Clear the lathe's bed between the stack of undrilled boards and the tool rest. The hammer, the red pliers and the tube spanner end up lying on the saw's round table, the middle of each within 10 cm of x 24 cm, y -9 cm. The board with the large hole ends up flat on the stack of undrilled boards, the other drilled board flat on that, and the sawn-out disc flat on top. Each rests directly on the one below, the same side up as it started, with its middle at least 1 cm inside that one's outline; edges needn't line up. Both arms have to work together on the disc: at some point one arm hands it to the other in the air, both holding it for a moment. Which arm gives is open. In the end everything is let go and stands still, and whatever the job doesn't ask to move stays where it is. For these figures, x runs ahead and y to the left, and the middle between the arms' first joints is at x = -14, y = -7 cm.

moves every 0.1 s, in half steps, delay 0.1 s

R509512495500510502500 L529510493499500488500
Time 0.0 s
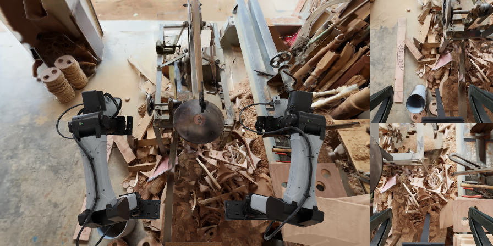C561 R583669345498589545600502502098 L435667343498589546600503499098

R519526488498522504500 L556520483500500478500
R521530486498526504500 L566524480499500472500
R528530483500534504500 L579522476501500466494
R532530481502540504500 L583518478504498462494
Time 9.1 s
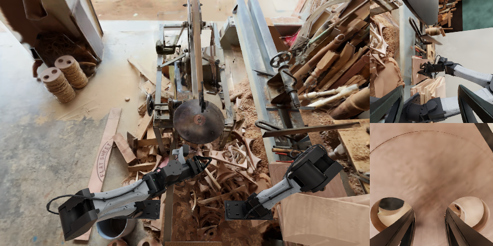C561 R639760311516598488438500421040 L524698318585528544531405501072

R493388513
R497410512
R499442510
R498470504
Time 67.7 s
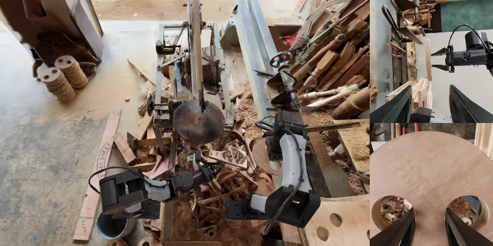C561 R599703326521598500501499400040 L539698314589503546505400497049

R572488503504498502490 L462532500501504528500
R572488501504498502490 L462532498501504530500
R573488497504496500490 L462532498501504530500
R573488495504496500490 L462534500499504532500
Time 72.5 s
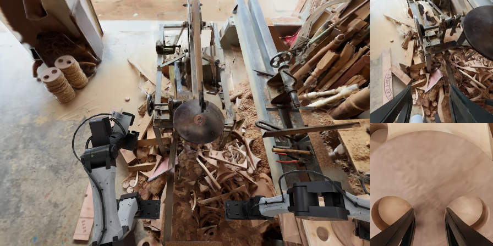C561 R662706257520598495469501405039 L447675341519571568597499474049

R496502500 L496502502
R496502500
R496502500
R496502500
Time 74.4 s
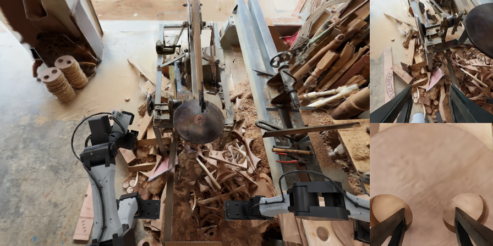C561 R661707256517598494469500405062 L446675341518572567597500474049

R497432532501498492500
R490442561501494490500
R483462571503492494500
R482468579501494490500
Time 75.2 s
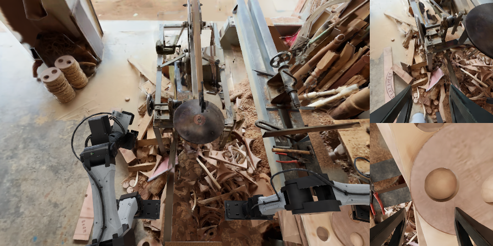C561 R659698274520598495478500403062 L446675341518572567597500474049

R499488554502500484500
R500486566502498482500
R501484568502498480500
R501486552502500482500
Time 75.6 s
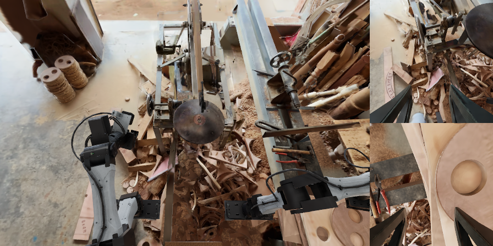C561 R658699284524597495481500402062 L446675341518572567597500474049

R500488562502498482500
R500490566502498480500
R501490552502500482500
R498496560504498482500
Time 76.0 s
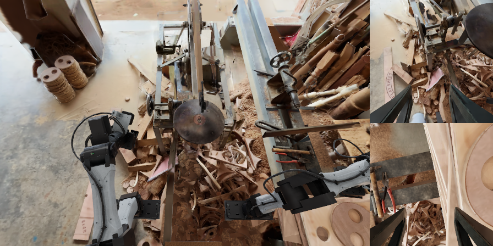C561 R657700294527596495486499401062 L446675341518572567597500474049

R500500562504498480500
R501500550504500482500
R500508562504496480500
R504514565506496478500
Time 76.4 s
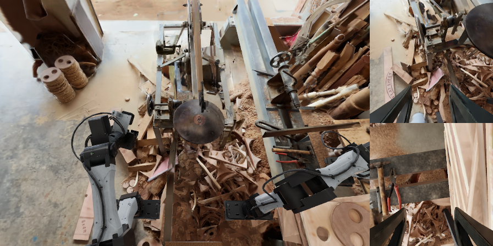C561 R655703304531595496490499401062 L446675341518572567597500474049

R503516557504498478500
R502522562506496478500
R506528563506496476500
R506534561506496478500
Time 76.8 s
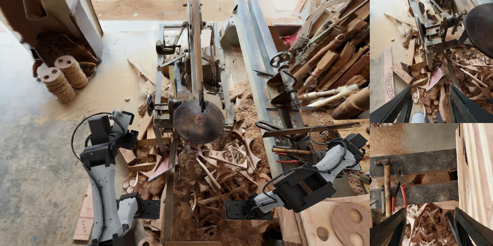C561 R653709313536593497494499400062 L446675341518572567597500474049

R506544563506494478500
R508552561506496478500
R509554553506496480500
R507556553506496480500
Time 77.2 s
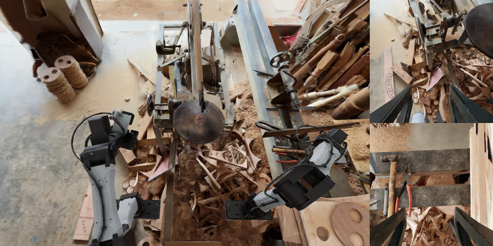C561 R650718322541591499500498400062 L446675341518572567597500474049

R509556553508496479500
R509562555508494479500
R507564557508494479500
R509560555508494479500
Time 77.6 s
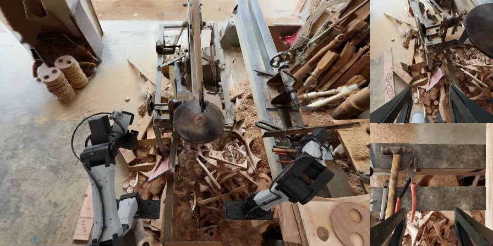C561 R648730328545590500505497400062 L446675341518572567597500474049

R511550553510494479500
R512536545510496481500
R512526539512498483495
R511518535510498483495
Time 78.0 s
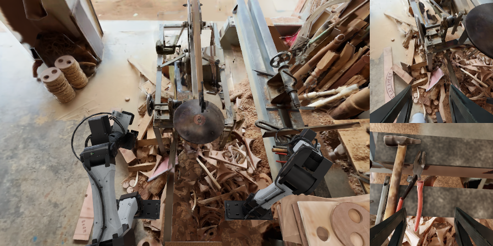C561 R647741334549587502509497400061 L446675341518572567597500474049

R509516529509500487500
R508516525507500489500
R506512521507500489500
R504510517505500490500
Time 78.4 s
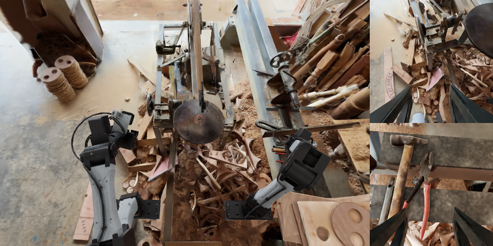C561 R648745338552585504511498401058 L446675341518572567597500474049

R502510516505500490500
R502510516505500492500
R503510514505500492500
R503506510505500492500
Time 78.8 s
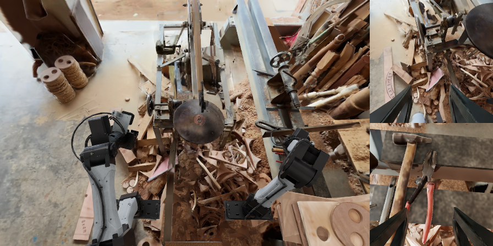C561 R647747340553584505512498401058 L446675341518572567597500474049

R503502508505500494500
R503498506505500494500
R503496506505500494500
R501498506
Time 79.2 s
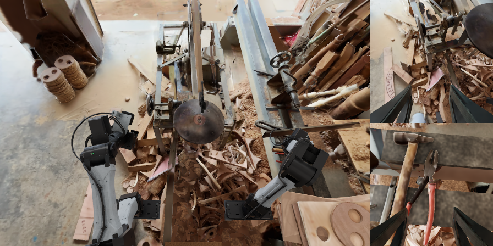C561 R647748340554584505512499401058 L446675341518572567597500474049

R502498504
R502498504
R502496504
R502496502
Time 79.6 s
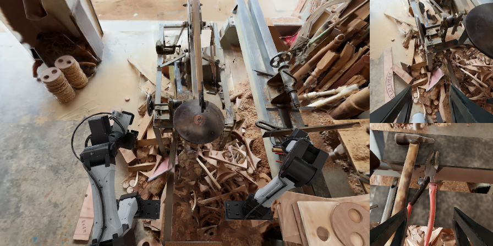C561 R648748341555583506512500401058 L446675341518572567597500474049

hold
hold
hold
R516524504
R527544507
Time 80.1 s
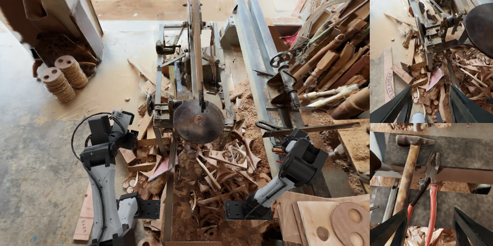C561 R648748341556583507512500401058 L446675341518572567597500474049

R535560507
R533540509500500500500
R538522518
R540510526507498495500
